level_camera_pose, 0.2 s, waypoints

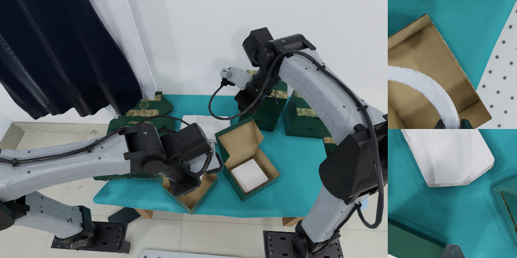R 122 533 422, -24 95 17, 60 1 80, 0. L -25 586 216, 31 95 7, 33 -4 -94, 10. Camera 738, -3 84 55, 100 4 0
R531633355476595517560501580000 L494647304531595507533496406010

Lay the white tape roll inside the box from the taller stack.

R531633355476595518560501580000 L492655303525597508531499405005
